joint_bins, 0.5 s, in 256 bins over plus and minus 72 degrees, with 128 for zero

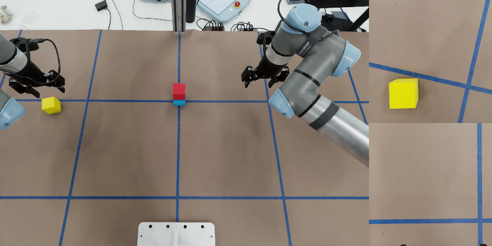R joints 53 -58 87 -88 123 48, 601 -310 130, 0 0 -100, -1 -100 0, 88. L joints -59 -108 -94 -97 -127 -54, 563 462 138, 0 0 -100, 22 -97 0, 88. Camera 195 -24 800, 35 -1 -94, 0 -100 1

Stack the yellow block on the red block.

128 128 128 128 128 128 254 127 130 130 125 128 128 254
